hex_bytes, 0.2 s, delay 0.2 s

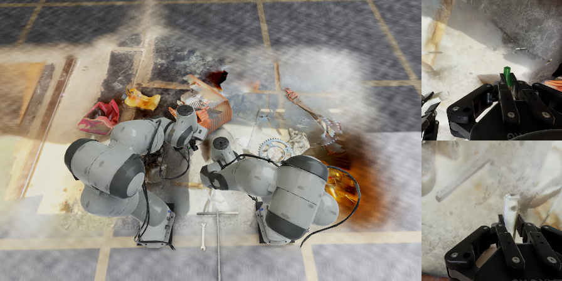R 35 1159 410, 0 100 0, -67 0 -74, 24. L -108 1103 532, 1 100 -1, -41 1 91, 11. Camera 1232, -1 89 46, 100 1 0

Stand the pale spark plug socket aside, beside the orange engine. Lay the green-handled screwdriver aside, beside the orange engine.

7D37857E87F17FF7D8FF084A82C75F800800800FFD
